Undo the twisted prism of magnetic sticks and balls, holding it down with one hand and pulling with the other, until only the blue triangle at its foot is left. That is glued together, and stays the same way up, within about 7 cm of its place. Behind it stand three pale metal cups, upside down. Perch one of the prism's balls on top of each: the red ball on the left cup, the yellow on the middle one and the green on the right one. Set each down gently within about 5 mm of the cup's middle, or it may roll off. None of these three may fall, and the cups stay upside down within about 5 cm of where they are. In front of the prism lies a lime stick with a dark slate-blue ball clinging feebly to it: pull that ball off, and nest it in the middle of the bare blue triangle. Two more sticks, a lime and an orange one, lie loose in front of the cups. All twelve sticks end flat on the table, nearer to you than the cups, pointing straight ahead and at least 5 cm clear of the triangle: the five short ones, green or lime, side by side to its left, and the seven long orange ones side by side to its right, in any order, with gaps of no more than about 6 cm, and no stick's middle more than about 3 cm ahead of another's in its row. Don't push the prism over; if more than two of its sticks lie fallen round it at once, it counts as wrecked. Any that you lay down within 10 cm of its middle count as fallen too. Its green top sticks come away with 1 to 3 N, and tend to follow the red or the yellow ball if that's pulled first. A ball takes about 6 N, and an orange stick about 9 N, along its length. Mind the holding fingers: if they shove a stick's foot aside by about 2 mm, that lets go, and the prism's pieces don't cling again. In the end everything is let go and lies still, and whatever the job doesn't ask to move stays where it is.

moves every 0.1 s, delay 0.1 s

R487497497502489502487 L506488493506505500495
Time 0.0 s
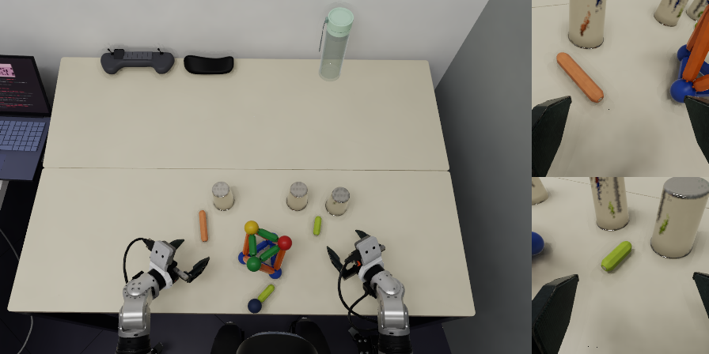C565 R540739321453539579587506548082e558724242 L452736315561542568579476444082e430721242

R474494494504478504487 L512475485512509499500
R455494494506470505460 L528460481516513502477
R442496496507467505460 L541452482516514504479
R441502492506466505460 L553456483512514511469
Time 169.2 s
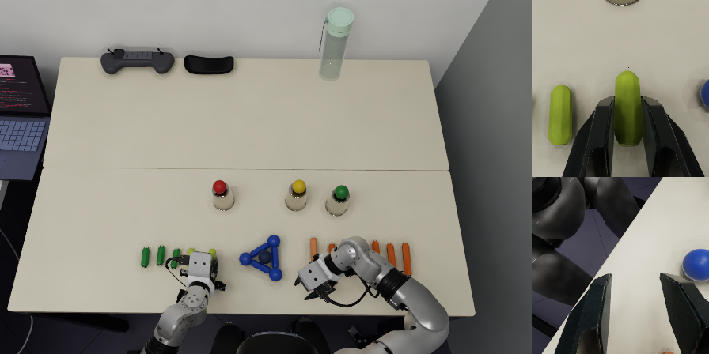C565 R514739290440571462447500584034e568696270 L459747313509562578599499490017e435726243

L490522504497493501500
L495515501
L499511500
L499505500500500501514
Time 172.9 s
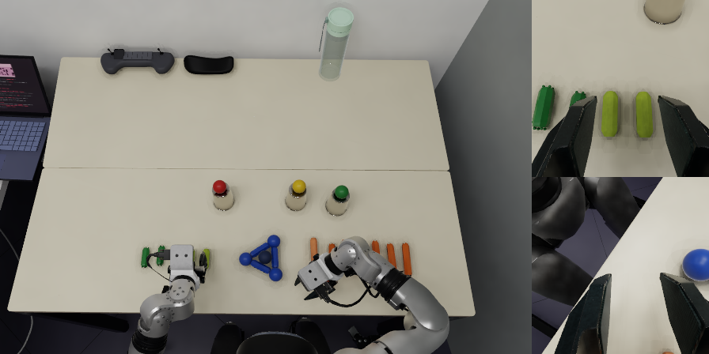C565 R514739290440571462447500584034e568696270 L450736313500565576600500500044e433724249

hold
hold
hold
hold
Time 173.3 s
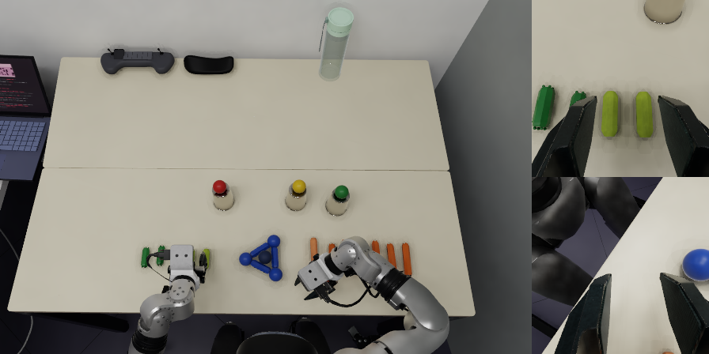C565 R514739290440571462447500584034e568696270 L450736313500565576600500500044e433724249

done
